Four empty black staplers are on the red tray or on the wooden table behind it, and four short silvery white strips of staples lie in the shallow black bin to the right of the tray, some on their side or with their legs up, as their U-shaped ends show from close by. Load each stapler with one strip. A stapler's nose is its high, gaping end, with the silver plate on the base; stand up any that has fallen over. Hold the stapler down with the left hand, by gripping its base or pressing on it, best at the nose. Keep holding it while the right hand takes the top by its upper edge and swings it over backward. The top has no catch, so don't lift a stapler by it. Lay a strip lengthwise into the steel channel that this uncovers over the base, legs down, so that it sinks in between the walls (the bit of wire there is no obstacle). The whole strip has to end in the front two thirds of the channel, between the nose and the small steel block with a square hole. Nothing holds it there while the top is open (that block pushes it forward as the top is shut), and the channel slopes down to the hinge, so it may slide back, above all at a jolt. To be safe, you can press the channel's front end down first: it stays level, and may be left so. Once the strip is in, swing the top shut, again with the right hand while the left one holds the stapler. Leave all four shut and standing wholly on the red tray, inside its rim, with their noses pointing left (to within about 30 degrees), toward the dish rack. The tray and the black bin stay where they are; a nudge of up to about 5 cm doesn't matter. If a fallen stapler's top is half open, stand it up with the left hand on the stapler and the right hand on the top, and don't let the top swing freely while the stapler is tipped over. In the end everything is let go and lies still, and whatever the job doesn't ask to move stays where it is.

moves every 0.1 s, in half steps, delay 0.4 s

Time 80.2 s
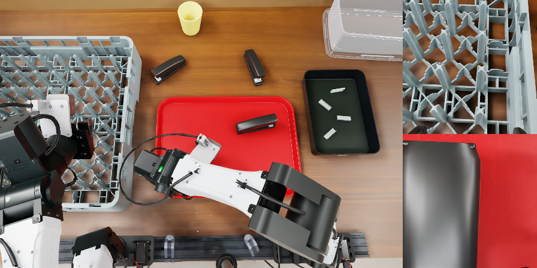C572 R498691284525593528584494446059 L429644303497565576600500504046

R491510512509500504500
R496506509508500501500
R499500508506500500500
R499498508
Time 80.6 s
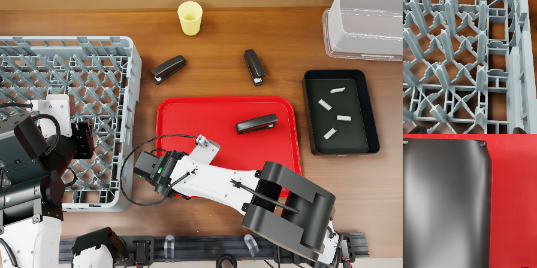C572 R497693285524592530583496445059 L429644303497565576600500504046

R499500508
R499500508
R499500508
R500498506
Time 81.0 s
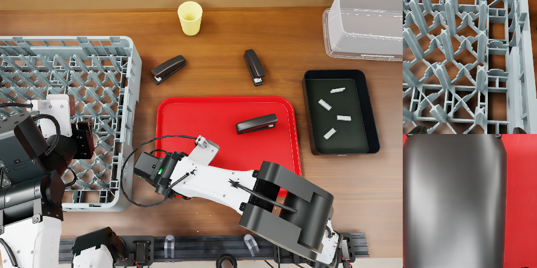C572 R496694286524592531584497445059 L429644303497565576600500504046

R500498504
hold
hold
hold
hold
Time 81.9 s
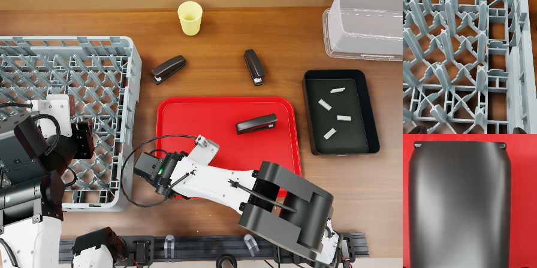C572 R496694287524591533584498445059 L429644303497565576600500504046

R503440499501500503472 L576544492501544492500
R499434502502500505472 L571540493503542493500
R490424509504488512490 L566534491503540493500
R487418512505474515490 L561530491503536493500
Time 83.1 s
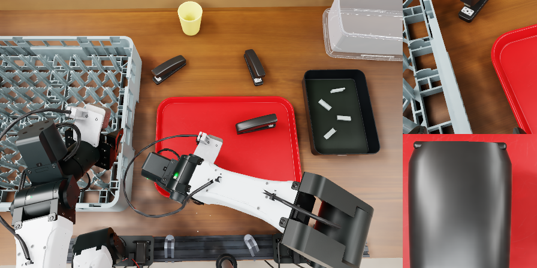C572 R501684286514592537595497470029 L447652303529562572594497465046

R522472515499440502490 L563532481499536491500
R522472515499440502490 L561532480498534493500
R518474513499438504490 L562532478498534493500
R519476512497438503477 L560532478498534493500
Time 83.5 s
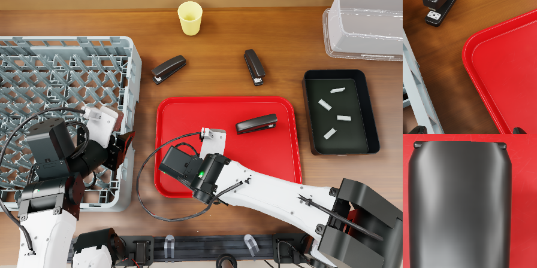C572 R506681289503592540600497498029 L455655303542561567587496450046

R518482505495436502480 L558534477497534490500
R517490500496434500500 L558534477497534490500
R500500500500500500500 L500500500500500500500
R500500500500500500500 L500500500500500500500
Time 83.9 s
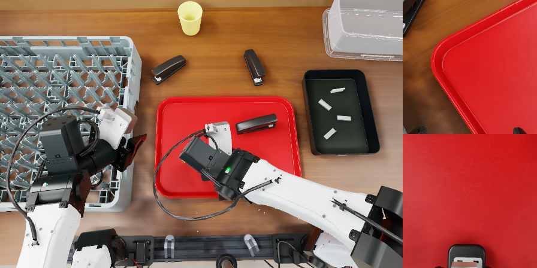C572 R511679292493591540597498524001 L462657302551560562579496438046

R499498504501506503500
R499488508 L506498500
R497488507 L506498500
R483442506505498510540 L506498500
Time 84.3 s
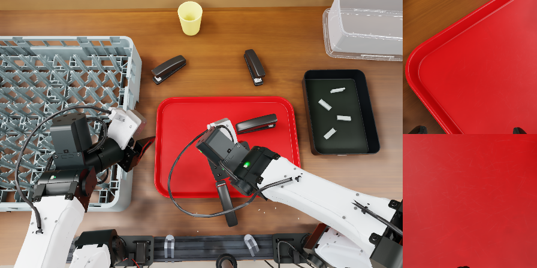C572 R513681292491592537594495533000 L464658302555560559576495435046

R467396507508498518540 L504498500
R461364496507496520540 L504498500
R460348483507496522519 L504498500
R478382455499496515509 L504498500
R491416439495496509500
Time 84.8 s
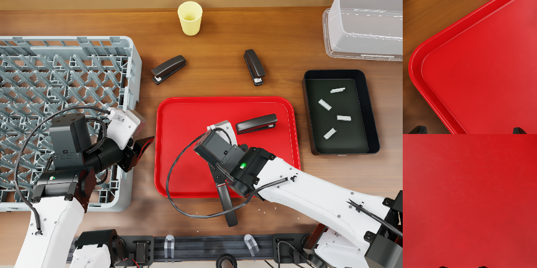C572 R514678291494593535594494533040 L464658302555560559576495435046

R499438435493498508500
R499456435495502509500
R497466441496506511500
R497476445496508511500
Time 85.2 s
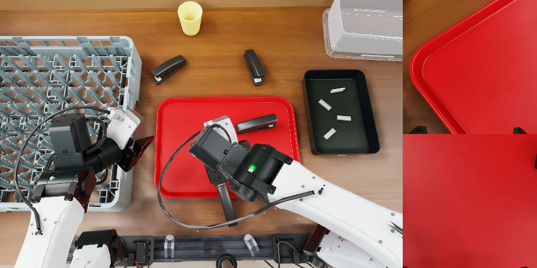C572 R512662284492594534593495537058 L464658302554560559576496435046

R502482462498508510500
R503490469499510508500
R509498471498508506500
R511502472498508506500
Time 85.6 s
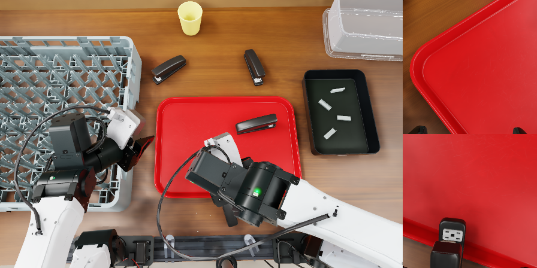C572 R513659274493595530593495538058 L464658302554559559576496435046

R509502476498506506500
R508498479498506506500
R506496485498504506500
R503498486500506506500
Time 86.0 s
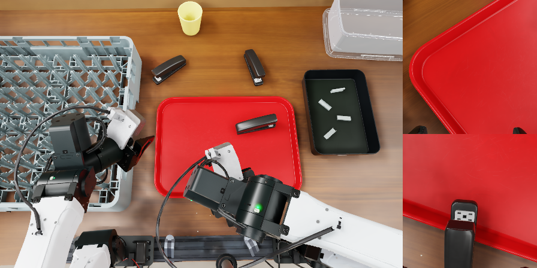C572 R513660269492595530594497535058 L464658302555559559575496434046

R502498484499506508500
R502500484499506508500
R500494489499506508500
R500492496501504509500
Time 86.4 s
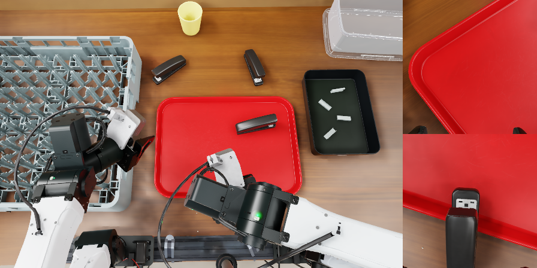C572 R513661267493595529594497533058 L464658302555559559575496434046

R499490497502502507500
R501490498500500506500
R501490498500500506500
R501490498
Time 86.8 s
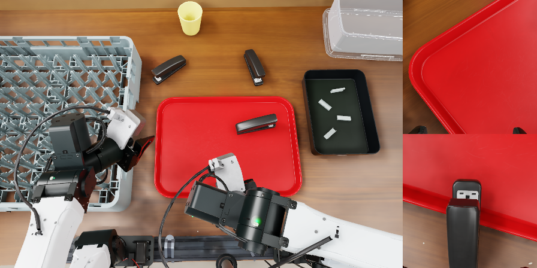C572 R513663265493596529595498530058 L464657302555559559575496434046

R501492498
R501496498
hold
hold
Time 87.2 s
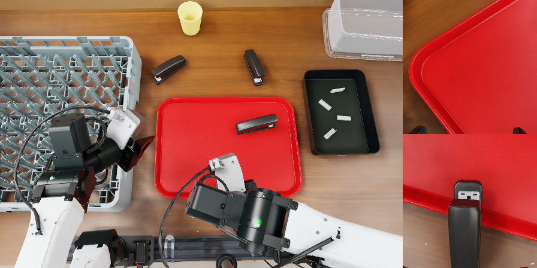C572 R513662265491595529595500530058 L464657302555559559575495434046

hold
R505530498498500495500
R511558498495502490500
R514552497493502489500
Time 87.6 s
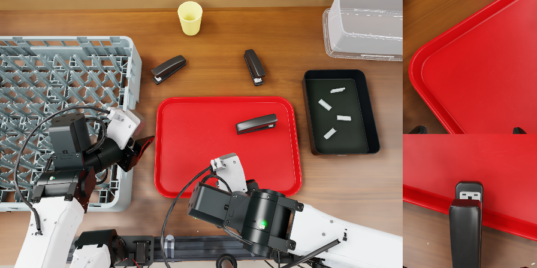C572 R513661265490595529595500530058 L464657302555559559575495434046

R509552499493502489500
R500552504496502494500
R502562507494502493500
R507566505493502491500
R505562504495500492500
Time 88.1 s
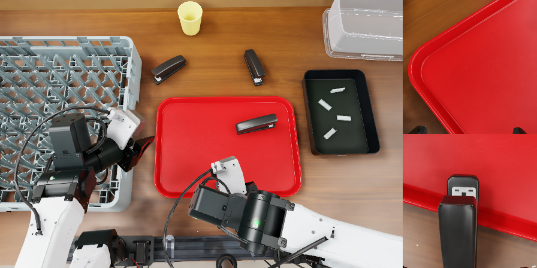C572 R514668264493596528595498530058 L464658302555559559575495434046

R506558502495498492500
R506542502497498492500
R507536503496500494500
R505532504
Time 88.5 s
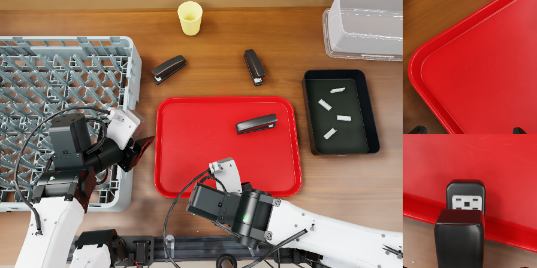C572 R513679265494596526596498529058 L464658302555559559575495434046

R505534504496500494500
R506530502497498492500
R501526503498498495500
R498522506500498500500
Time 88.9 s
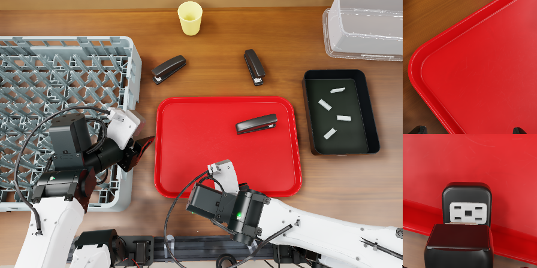C572 R513684266494596526596498529058 L464658302555559559575495434046

R495522507
R498520506498500499500
R500516504
R506512502
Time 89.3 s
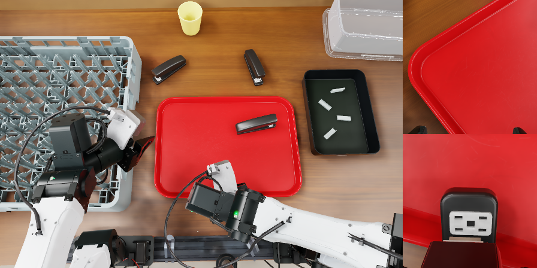C572 R512686266493596526596499529058 L464658302555559559575495434046

R506512502
R506512502
R506510502
R504508500
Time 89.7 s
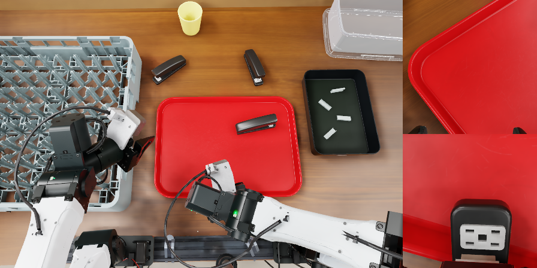C572 R511687267492596526596500529058 L464658302555559559575495434046

R502504501
hold
hold
hold
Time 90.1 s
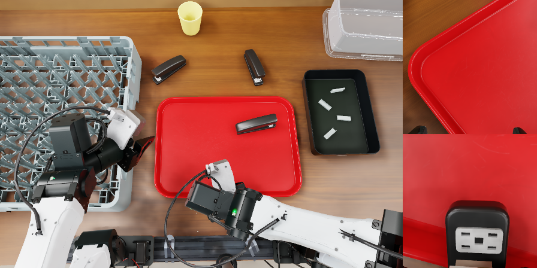C572 R512688267493596525596499529058 L464658302555559559575495434046

hold
R499504502
R501506503
R501506503501500498460
